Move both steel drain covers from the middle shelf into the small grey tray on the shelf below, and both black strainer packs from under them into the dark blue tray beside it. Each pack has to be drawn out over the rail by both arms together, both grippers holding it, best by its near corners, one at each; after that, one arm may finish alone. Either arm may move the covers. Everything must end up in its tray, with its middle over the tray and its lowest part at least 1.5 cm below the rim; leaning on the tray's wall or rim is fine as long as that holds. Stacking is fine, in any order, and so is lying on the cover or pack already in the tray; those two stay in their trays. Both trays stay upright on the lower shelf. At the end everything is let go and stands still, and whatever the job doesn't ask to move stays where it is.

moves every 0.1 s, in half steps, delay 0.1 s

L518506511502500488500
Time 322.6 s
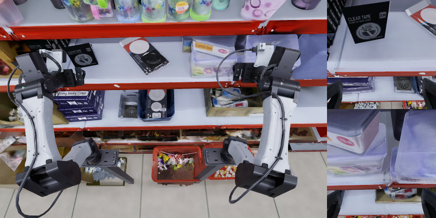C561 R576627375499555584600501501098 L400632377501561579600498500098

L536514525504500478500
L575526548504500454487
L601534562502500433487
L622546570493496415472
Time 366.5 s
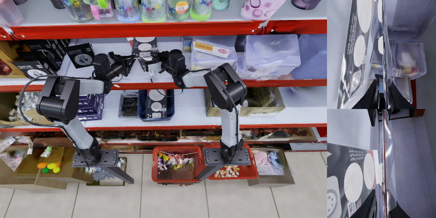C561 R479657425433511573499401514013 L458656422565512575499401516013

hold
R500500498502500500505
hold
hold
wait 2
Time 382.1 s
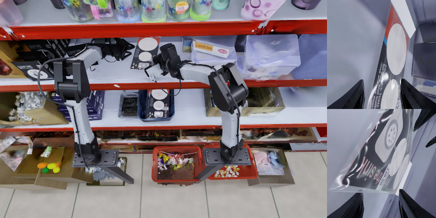C561 R484668424454552572455416532044 L451667448566552554552417517046

R506496489 L503506494
R503496492 L503504496
R503494496 L502504498
R500496498
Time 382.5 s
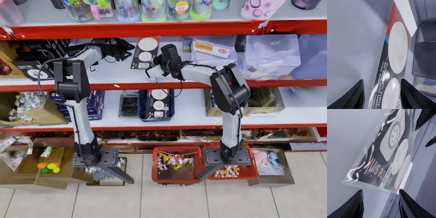C561 R485668422454553571455417532044 L452668447566553554552417518046

R500494500
R500496500
R500496500
R500494502
R500496502
R498496502
R498496502
R498496502
R500488502 L498496489
R501482504 L495492481
R503480509502496500500 L488488455502502500500
R501480516504494503500 L480482429
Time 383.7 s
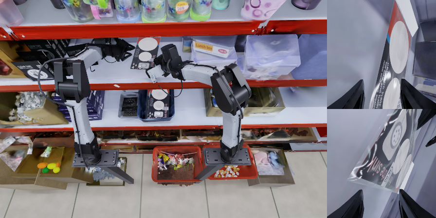C561 R485668421454554570454418533044 L452668446566553553552417518046

R502480521504492503500 L472480416
R502480523506492503500 L466478419
R498482524506490503500 L477484435506500499500
R496486522506490503500 L491488448508500499500
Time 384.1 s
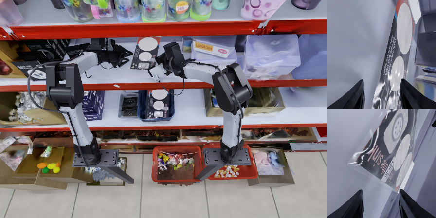C561 R488668423452554569453418532044 L448668435567554552553417519045

R492490521506490503500 L502492468506500499500
R493500519504492503500 L508496479
R489500516504494503500 L505494485
R489502514 L500496486
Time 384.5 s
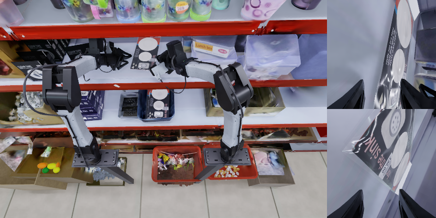C561 R489667424449553568452417530044 L448668432567552553552416516045

R489502514 L501494484
R489504514 L501494484
R491504515 L501494484
R491504515 L501494484
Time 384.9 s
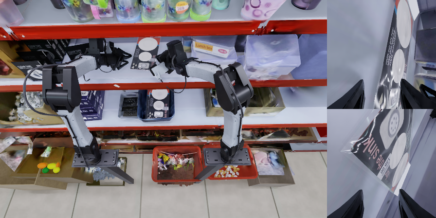C561 R488666424448553567453417528044 L448668431567552553552416516045

R494506513 L502494488
R497510508 L501494494
R499508504 L500496498
R498502502 L500494500
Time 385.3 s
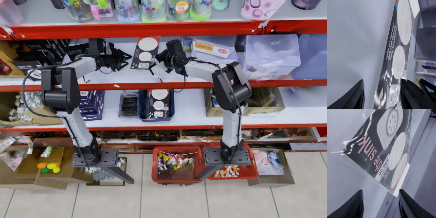C561 R487667426448552567453416528044 L448668430567552553552416517045

L500494502
L500494502
L500496502
L500496502
